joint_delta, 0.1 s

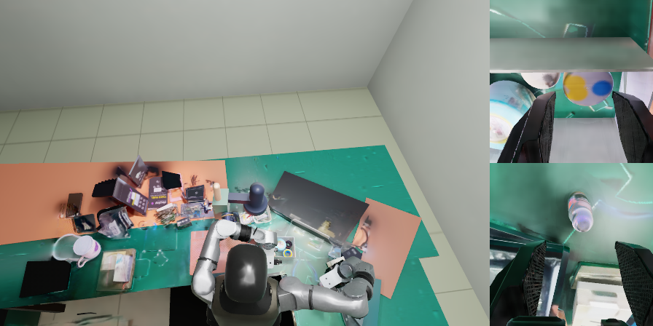R joints -56 -119 93 6 -3 -57 39, 88 -333 87, -11 17 -98, 87 50 -1, 44. L joints -102 9 -97 5 -3 6 -69, 190 -75 49, 0 1 -100, -3 100 1, 38. Camera -91 17 1199, 53 2 -85, 7 -100 2

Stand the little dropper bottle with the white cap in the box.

R500500500500500500500499 L463530537461467507468499
